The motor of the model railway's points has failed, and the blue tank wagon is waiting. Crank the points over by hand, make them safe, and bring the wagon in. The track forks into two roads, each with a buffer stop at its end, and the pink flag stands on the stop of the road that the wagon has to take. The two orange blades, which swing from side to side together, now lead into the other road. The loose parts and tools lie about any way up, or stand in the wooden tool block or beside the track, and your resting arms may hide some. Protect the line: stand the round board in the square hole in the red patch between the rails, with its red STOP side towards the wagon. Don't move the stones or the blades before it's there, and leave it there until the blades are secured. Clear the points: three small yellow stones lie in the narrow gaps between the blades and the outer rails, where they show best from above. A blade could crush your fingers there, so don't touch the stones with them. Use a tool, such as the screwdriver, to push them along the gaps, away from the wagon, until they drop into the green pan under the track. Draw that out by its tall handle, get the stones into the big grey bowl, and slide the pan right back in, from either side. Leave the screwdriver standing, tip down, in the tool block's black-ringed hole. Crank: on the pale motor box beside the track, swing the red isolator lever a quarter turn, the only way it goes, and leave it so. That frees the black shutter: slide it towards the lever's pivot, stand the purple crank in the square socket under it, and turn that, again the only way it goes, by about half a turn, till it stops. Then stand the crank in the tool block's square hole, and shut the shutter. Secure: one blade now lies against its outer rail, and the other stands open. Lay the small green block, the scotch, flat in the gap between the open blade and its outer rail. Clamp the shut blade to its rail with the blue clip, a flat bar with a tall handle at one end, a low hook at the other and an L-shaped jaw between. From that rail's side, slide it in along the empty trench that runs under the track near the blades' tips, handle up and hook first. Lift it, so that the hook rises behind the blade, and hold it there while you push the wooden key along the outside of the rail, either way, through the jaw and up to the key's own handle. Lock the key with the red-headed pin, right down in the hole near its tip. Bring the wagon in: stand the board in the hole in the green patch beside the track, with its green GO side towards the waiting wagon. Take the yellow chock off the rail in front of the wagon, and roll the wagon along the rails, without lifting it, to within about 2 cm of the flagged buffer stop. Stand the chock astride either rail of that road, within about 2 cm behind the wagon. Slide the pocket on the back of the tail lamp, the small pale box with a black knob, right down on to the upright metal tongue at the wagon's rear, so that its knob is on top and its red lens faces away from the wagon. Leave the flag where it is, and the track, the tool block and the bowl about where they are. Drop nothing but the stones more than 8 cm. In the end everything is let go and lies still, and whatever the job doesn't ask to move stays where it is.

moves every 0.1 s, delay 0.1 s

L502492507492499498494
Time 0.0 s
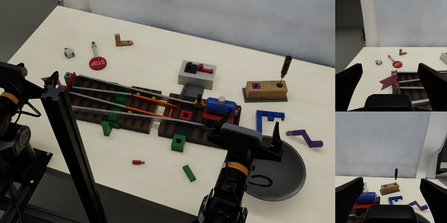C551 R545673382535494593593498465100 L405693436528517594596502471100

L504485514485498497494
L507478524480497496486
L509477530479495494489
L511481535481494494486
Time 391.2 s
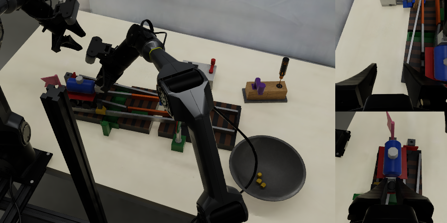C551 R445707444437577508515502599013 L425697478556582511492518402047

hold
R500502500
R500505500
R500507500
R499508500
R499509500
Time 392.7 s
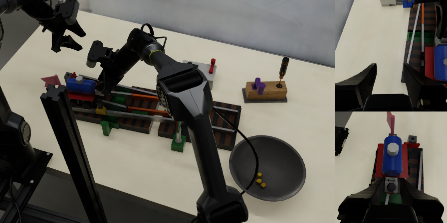C551 R445711444437577509515502599030 L425697478556582511492518402047

hold
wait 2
R503492499
R506485498
R509480497
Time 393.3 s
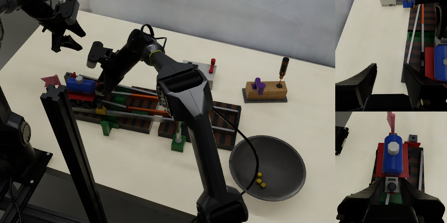C551 R445710444437577509515501599030 L425697478556582511492518402047

R512477497
R514477497
R514479497
R514479496
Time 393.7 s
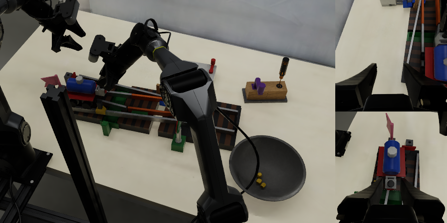C551 R448704444436576509516501599030 L425697478556582511492518402047

R514478497
R511482498
R508488499
R505493500
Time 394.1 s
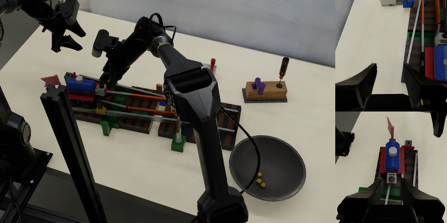C551 R450700443436576509516502599030 L425697478556582511492518402047

R504494500
R504495500
R504495500
R504495500
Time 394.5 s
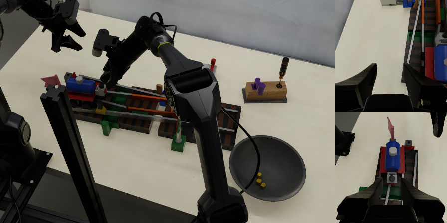C551 R451699443436576509515502599030 L425697478556582511492518402047

R503496501
R501498501
hold
hold
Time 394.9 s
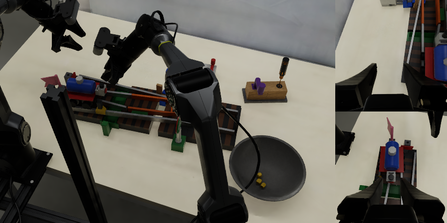C551 R451698443437577509515501599030 L425697478556582511492518402047

hold
hold
hold
hold
